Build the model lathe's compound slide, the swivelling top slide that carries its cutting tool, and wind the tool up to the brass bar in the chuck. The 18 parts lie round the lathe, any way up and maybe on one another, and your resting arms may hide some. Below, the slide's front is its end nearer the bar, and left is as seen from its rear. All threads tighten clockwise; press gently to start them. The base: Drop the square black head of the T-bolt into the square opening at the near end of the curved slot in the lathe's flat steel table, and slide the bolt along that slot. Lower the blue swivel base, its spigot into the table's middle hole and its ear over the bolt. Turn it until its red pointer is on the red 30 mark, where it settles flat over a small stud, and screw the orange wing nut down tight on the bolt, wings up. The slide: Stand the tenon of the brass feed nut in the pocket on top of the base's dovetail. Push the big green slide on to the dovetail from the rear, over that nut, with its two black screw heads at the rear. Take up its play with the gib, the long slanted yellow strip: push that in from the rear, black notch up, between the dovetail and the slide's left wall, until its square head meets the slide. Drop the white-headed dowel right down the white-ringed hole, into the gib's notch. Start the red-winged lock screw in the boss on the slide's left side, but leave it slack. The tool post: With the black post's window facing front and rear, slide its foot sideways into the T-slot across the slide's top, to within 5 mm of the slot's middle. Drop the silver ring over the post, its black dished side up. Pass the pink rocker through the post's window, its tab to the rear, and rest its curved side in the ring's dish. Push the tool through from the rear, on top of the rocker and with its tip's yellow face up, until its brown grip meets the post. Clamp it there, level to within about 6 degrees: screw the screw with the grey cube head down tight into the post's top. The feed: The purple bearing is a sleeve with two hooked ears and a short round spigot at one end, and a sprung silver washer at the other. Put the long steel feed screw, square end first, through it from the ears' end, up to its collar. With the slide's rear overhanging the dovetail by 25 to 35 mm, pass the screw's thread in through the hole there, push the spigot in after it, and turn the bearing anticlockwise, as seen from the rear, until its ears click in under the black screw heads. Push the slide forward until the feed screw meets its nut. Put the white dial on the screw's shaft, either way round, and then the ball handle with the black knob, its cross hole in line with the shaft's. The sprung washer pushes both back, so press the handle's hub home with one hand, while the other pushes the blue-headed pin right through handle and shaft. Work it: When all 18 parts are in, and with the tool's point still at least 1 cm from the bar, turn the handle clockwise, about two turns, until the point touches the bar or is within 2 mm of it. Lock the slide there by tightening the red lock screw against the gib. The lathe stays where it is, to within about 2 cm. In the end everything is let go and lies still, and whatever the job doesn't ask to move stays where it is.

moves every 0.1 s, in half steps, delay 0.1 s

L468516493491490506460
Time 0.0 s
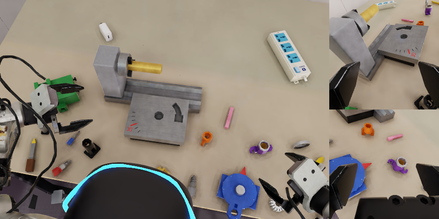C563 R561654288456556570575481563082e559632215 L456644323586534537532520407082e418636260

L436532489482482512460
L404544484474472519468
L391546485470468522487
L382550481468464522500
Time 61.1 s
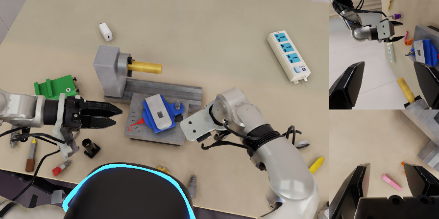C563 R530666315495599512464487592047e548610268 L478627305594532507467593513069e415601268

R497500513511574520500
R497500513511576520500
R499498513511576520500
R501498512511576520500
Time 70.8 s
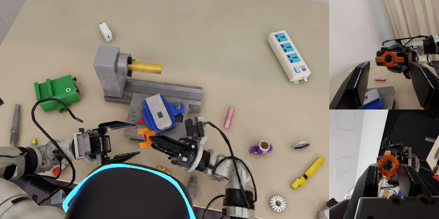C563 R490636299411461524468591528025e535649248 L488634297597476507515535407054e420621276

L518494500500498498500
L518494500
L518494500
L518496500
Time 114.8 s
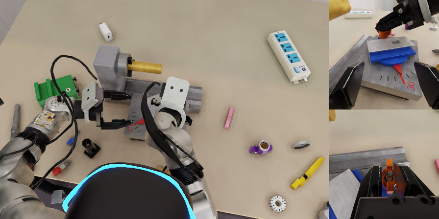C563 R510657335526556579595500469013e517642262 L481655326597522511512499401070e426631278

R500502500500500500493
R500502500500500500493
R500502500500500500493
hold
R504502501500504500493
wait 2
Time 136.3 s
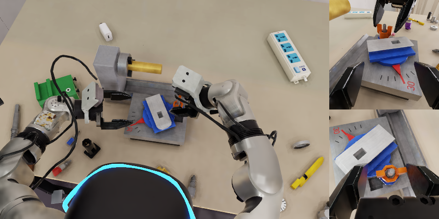C563 R506658331438573528541500591053e539618272 L481655326597522511512499401070e426631278

R508504508
R508492508503502503460
R506488507503502503460
R503488505501502504460
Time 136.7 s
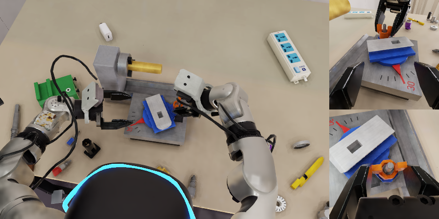C563 R507661331438573528540499592041e537619272 L481655326597522511512499401070e426631278

R503488503499502504461
R505488503499502504461
R505490503500502502461
R505490505500526502490
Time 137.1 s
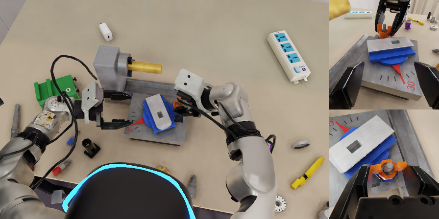C563 R507660331438573528540499592040e538619272 L481655326597522511512499401070e426631278

R506492507502548501490
R504490507503568503490
R504492507502576501490
R502492508502578501490
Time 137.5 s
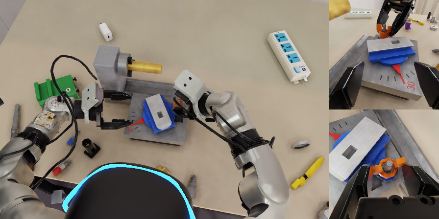C563 R507660332447573543563499578040e543622269 L481655326597522511512499401070e426631278

R504492507502578501462
R504490507502578501464
R509490510504580499470
R511488510504580501472e411558497
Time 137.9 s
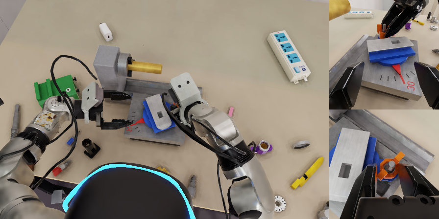C563 R508661332473573562591498542028e538630267 L481655326597522511512499401070e426631278

R510488506505578503473e402548493
R511488504505578503474
R509490504504576501474
R509490504504568499490
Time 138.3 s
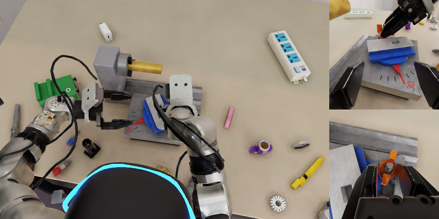C563 R509661333503573569600498497027e523638266 L481655326597522511512499401070e426631278

R507492504504562499490
R505492503503538497490
R500492502505518497490
R499490502506506499490
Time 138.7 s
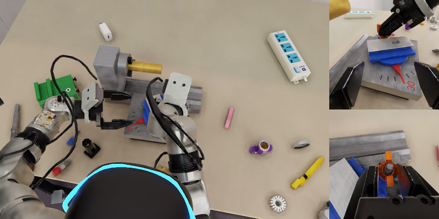C563 R510661333523573565595499468025e513638266 L481655326597522511512499401070e426631278

R499490502506504499490
R499492502
R499490502
R499492502
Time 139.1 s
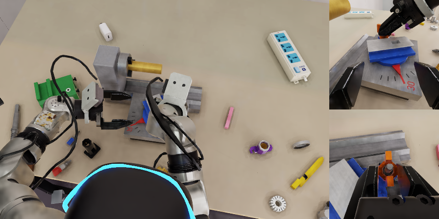C563 R510661333524573565594499466025e513638265 L481655326597522511512499401070e426631278

R500492502
R500492502
R499492502
R500494502
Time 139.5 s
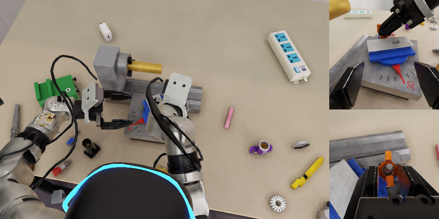C563 R510661333524572565594500466025e513638265 L481655326597522511512499401070e426631278

R500494502
R499494502
R500494502
R500494502
R500494502
R500494502
R500494502
R500496502
R500494502500500498516
R500494502500500498516
R498496500500498500514
R498526490492496500500
R498524490492496502500
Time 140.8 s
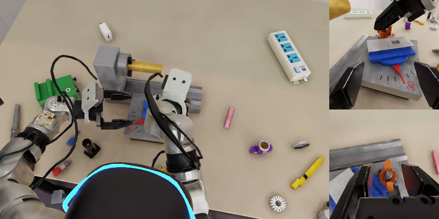C563 R510657334526569567593500464040e512637266 L481655326597522511512499401070e426631278

R499514494
R499510496
R502480500
R502448501502500500500
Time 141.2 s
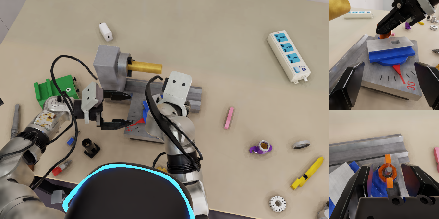C563 R510659334525571566594499466040e512637266 L481655326597522511512499401070e426631278

R507410513522500497507
R508392523540498497507
R512372534558496492500
R514358542569494490500
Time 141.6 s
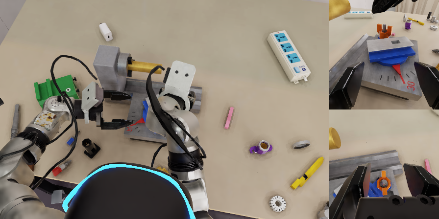C563 R512645336527561575594501465046e513635267 L481655326597522511512499401070e426631278

R512350542577492488500
R512348540579494487500
R498352527578488483500
R489356515577486479500
